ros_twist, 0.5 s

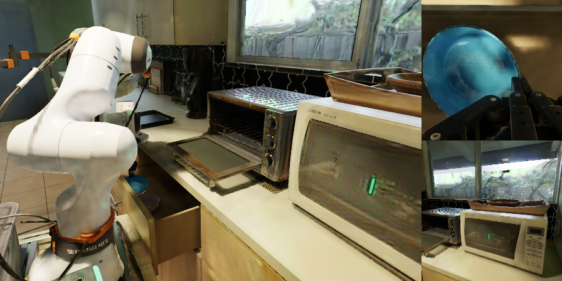R 194 592 109, -3 -1 -100, -12 99 0, 3. Camera 20 -596 685, 42 84 -34, 90 -44 0

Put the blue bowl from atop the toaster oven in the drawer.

twist: {linear: {x: -0.001, y: 0.000, z: -0.029}, angular: {x: 0.01, y: -0.01, z: -0.01}}
gripper: {position: 0.000}
